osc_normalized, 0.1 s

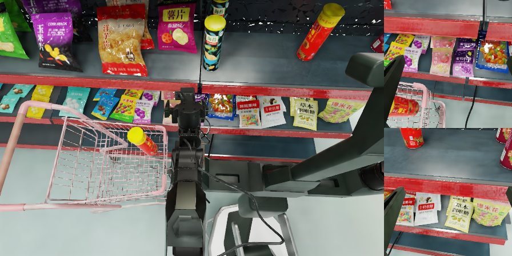R 172 -312 132, 96 16 -22, 16 -99 -4, 106. L 160 366 92, 89 17 -43, 14 -99 -8, 106. Camera -204 308 693, 41 4 -91, 7 -100 -1

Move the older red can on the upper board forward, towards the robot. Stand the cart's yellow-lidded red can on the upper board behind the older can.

[0.060, 0.031, 0.026, 0.001, 0.018, 0.043, -1.00, 0.010, 0.042, -0.043, -0.007, 0.080, 0.024, -1.00]
